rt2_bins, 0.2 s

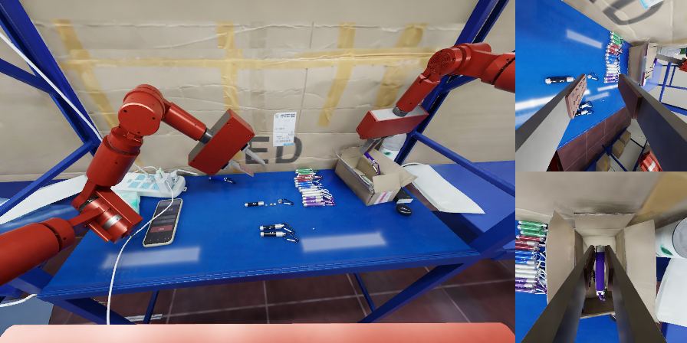R 649 -390 136, 36 2 -93, 19 -98 5, 12. L 523 4 153, 25 -66 -71, 11 -71 70, 42. Base. Head 0 38. Camera 107 2 462, 79 -1 -62, 0 -100 0

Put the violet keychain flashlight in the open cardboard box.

0 129 130 124 127 130 127 255 128 128 128 128 128 128 142 128 128 128 128 128
